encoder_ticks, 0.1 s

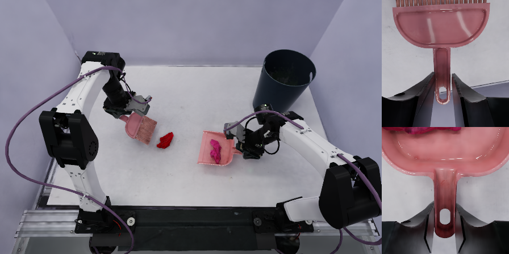R joints 15 81 53 -51 -26 -60, 231 -194 74, 5 46 -89, 98 -20 -5, 24. L joints -6 113 107 -88 8 99, 362 280 148, -8 -12 -99, -97 26 5, 23. Camera -110 11 845, 51 0 -86, 0 -100 0
2215,2974,2649,1473,1751,1369,24,1975,3335,3265,1049,2139,3178,23

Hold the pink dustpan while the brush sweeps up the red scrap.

2277,3076,2742,1512,1789,1417,0,1975,3335,3265,1049,2139,3178,0
